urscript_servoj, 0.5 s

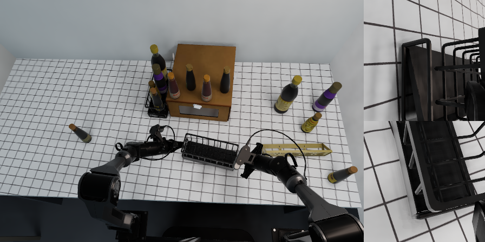R joints 20 86 -38 66 24 -106, 290 -116 90, 38 49 -78, 90 -41 17, 0. L joints -6 98 -38 -91 47 67, 324 134 95, 38 -73 -57, -8 -64 76, 0. Camera -6 2 1029, 42 13 -90, 11 -99 -10
servoj([0.3525, 1.5059, -0.6589, 1.1470, 0.4174, -1.8485]) # right
rq_move(255) # right
servoj([-0.0974, 1.7117, -0.6669, -1.5922, 0.8197, 1.1742]) # left
rq_move(255) # left

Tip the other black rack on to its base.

servoj([0.3910, 1.4746, -0.6006, 1.2334, 0.4156, -1.9305]) # right
servoj([-0.0959, 1.7083, -0.6070, -1.6161, 0.8546, 1.2511]) # left
